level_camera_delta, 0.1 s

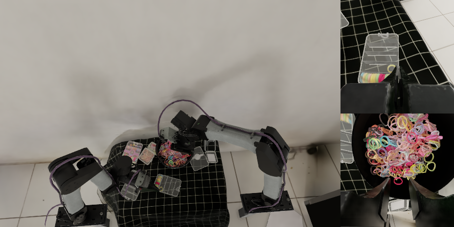R 46 906 379, -40 92 0, 6 2 100, 34. L -74 967 214, 93 25 -28, -29 -1 -96, 1. Camera 993, -1 84 54, 100 2 0

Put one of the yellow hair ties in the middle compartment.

R504508517504501497500 L500500500500500500499
